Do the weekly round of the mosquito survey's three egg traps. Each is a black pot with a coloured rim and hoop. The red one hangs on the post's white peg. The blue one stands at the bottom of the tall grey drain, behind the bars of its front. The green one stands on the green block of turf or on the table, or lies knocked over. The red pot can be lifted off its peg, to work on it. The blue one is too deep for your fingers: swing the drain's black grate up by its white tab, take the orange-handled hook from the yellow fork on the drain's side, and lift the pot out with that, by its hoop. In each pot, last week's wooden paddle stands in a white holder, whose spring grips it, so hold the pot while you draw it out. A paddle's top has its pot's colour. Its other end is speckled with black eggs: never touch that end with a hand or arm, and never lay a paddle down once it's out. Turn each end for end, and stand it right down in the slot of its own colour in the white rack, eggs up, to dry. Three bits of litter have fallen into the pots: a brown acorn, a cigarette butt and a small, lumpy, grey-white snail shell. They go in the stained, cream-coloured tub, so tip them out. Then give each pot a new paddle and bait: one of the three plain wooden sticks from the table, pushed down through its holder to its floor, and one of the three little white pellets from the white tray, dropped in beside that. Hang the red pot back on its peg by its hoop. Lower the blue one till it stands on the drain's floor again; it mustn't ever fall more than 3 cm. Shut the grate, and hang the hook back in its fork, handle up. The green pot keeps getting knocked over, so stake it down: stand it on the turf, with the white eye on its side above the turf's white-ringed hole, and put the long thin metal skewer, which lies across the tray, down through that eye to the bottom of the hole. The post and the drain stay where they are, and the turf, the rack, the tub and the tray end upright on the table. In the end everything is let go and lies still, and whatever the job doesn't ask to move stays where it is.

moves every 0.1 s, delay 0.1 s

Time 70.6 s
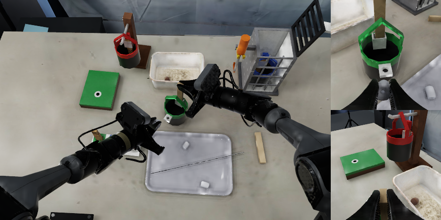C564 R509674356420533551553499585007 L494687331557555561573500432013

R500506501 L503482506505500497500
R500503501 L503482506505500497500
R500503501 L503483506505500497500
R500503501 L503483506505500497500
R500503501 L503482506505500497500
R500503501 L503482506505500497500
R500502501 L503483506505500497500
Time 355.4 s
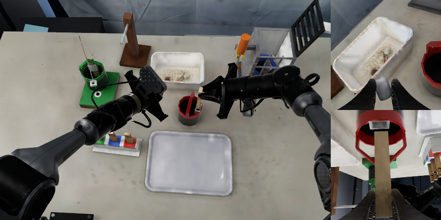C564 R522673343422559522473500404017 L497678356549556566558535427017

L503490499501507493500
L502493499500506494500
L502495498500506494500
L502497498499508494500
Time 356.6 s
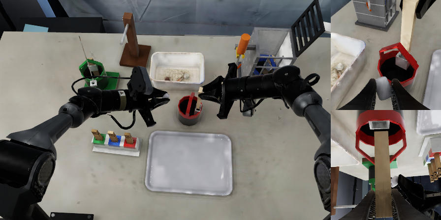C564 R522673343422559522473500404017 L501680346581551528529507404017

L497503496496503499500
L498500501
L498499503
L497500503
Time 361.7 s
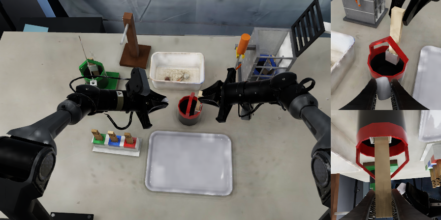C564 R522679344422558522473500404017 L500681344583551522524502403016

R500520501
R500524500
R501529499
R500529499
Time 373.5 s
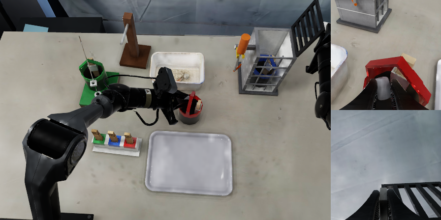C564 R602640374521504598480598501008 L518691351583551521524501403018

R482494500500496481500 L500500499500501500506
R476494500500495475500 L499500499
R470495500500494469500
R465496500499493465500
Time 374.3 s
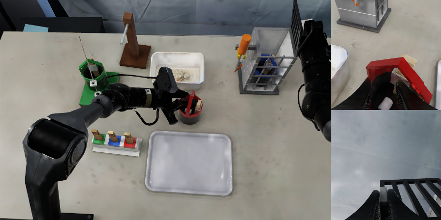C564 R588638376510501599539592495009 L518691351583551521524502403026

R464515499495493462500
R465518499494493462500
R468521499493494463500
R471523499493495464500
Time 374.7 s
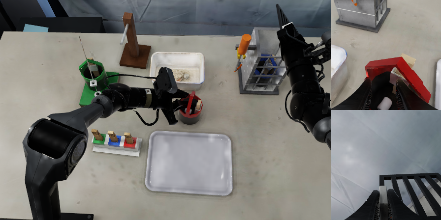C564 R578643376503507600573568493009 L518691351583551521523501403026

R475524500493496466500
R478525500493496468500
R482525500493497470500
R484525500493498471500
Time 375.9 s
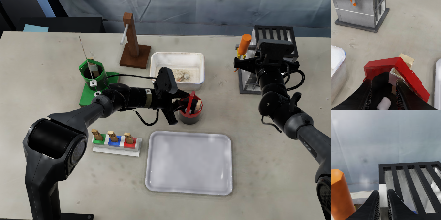C564 R568659376508526596600499492009 L518691351584551520523501403026

R498502499
R497501499
R497501499
R498501499
R498501499
R498501499
R498501499
R498501499
R498501499
R498501499
R499501499
R498501499501500499516 L488493496
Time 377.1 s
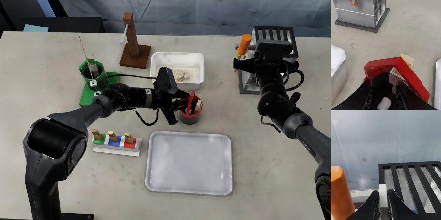C564 R568659376508526596600498492009 L518691351584551521523501403026

R499501499501500499516 L476486492
R498502499500500499509 L469483489
R498502499 L469481488
R498495485 L478495487500501500540
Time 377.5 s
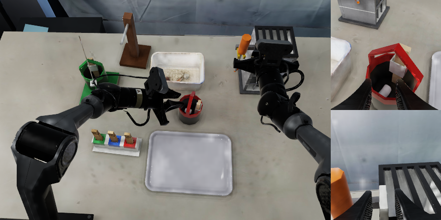C564 R568659376509525596600498492024 L509688349583551521523501403026

R497488471 L486509487500503500540
R497486466 L493518488500503500540
R498486469 L498520491501503500540
R499493480 L500514495500501499527
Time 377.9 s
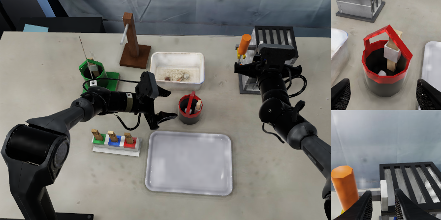C564 R568654368509524597600498491024 L505691345584552518520502402089

R499499488 L500507498500500499510
R498503494
R497505495
R497504495
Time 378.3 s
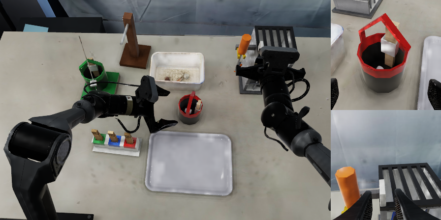C564 R568653367510524597600498491024 L505693345584552518519502402099

R497504495
R498504496
R498503496
R498503496
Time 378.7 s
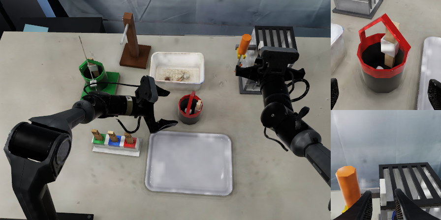C564 R568653367509524597600498491024 L505693345584551518520502402099

R498504496
R498503496
R498503496
R498503496
R498503496
R498503496
R498503496
R498502497
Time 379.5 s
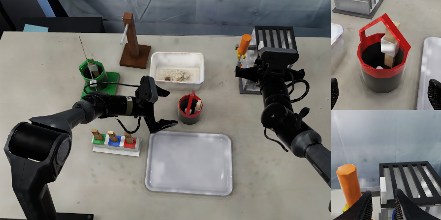C564 R567653366509525596600498491024 L505693345584551518520501402099

hold
hold
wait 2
L512507503
L523513507
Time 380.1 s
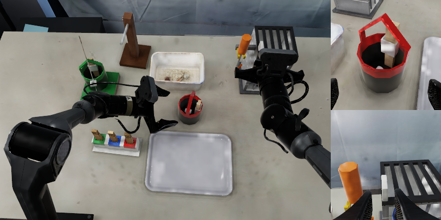C564 R567654365509525596600498492024 L505694345584551518520501402099

L528515510
L528513511
L525511511
L524510510
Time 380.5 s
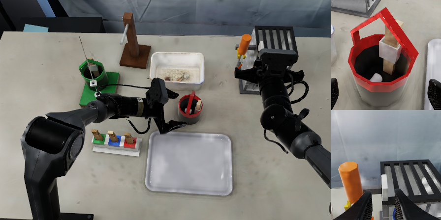C564 R567654365509525596600498492024 L513699346584551517520500402099

L523509509
L522508509
L514504507
L507501506
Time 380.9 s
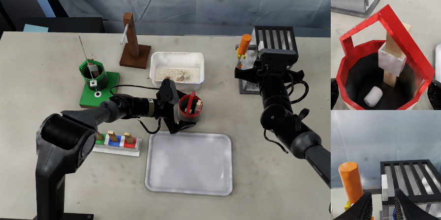C564 R567654365509525596600498492024 L521703348584551517520500402099

L503499505501500500460
L502498504501500500460
L502497504501500500465
L502497502501500500477
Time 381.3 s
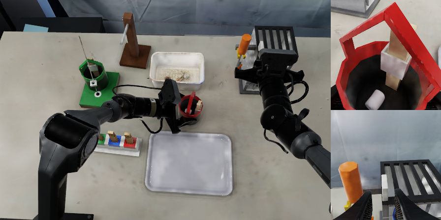C564 R567654365509525596600498492024 L521704348584551517520500402074

L503497502502500500477
L503497502502500500477
L502497502
L502497502
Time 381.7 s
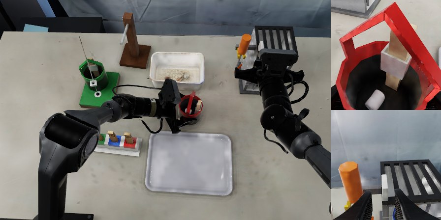C564 R567654365509525596600498492024 L521704348584551517520500402074

L502497502
L501497502
L501497502
L502498502
L502498502
L501498502
L501497502
L501497502
L501498502
L502498502
L502497502
L501481501
L500466501501499501490
L490454500500490502490
L482447500500481503490
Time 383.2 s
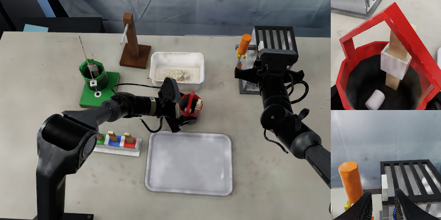C564 R567654365509525596600498492024 L520698348583552519523500403074

L464453496499470505490
L451461493497462506490
L442472494496458505490
L439479496495458505490
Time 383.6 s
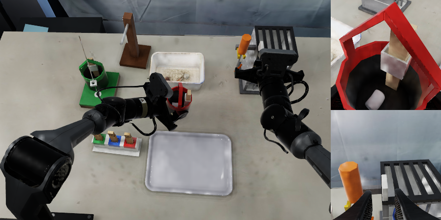C564 R567654365509525596600498492024 L506686347566560546556501417074

L441485500496461504490
L445488503496464503490
L450491507497466503490
L454492511497467503490
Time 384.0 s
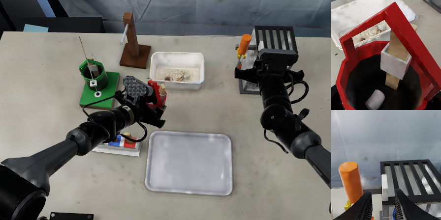C564 R567654365509525596600498492024 L487685349539566564584503446074

L455492516497466504490
L456491521497465505490
L457491525497462505490
L458495527496459506490
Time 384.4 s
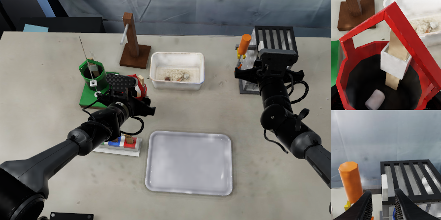C564 R567654365509525596600498492024 L472685355508571570598507482074

L464498523496462506490
L469498520497465506490
L479497520498474504490
L487495522500481503490
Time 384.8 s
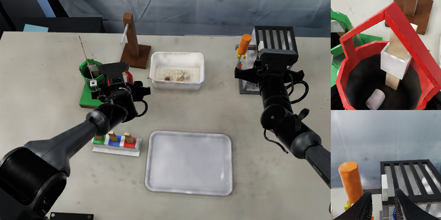C564 R567654365509525596600498492024 L462687363477574563597514519074

L494492524501489502490
L498490524502494501490
L497490517502497501490
L496491509
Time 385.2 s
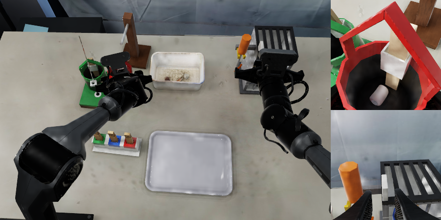C564 R567654365509525596600498492024 L462687370472574561595514527074

L496492504
L496492502
L496491502
L496491503
L496491503
L497491503
L496491503
L496491503
L496492502
L496492502
L496492502
L496491502
L496492502
L497492503
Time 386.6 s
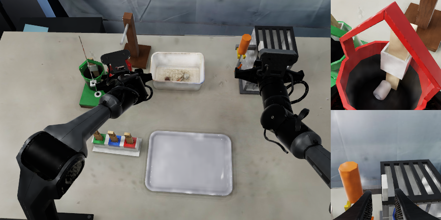C564 R567654365509525596600498492024 L462687370471574560595515527074

L497492503
L497492503
L498492503
L497492503
L497492503
L498493502
L498493502
L498493502
L498493502
L498493502
L498493502
L499494502
L499495502
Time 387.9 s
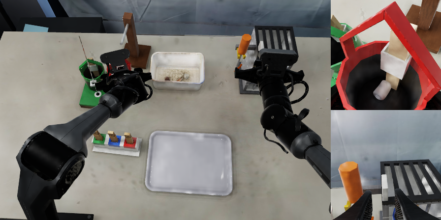C564 R567654365509525596600498492024 L461686371470574560595515528074

L499496501
L499496501
L499496501
L499496504
L499496507500499500490
L498497506
L498500503
L499502500
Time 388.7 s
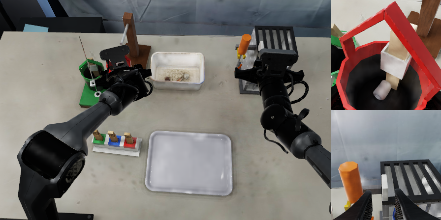C564 R567654365509525596600498492024 L461684373470573561595515529074

L500502500
L500502500
L500502500
L500502499
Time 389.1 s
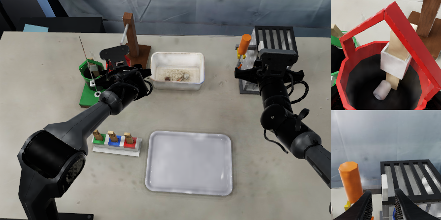C564 R567654365509525596600498492024 L461684373470573561595515529074

L500502499
L500502499
L500502499
L500502499
L500502500
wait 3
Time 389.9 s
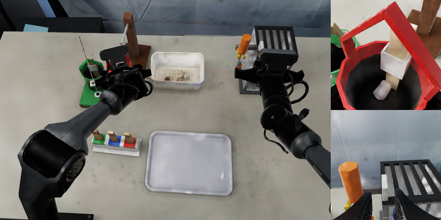C564 R567654365509525596600498492024 L461685372470574561595515529074

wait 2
L500500505
L501499511
L502499515
L502499515
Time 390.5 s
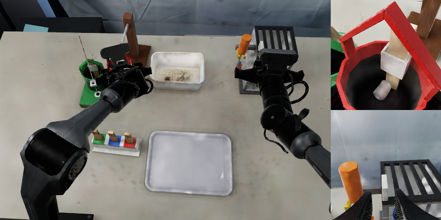C564 R567654365509525596600498492024 L462684375470574561594515529074

L502499515
L503499515
L503499516
L502499516
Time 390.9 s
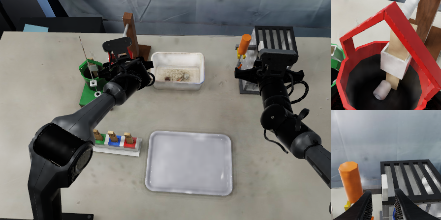C564 R567654365509525596600498492024 L463684381469574560594515529074

L502499515
L502499515
L502499514501501499490
L502500514502501499490
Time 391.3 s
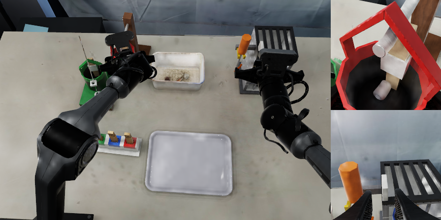C564 R567654365509525596600498492024 L464684386470574560594515529074

L502501512505501499490
L503501511507500499490
L504501512510501499490
L504502512511501499490
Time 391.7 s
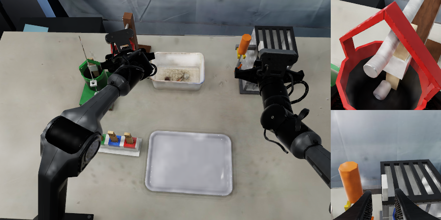C564 R567654365509525596600498492024 L463685389469571564594513531074

L505503512511501499490
L505503512511501498490
L505503511511501498490
L505503510510502498490
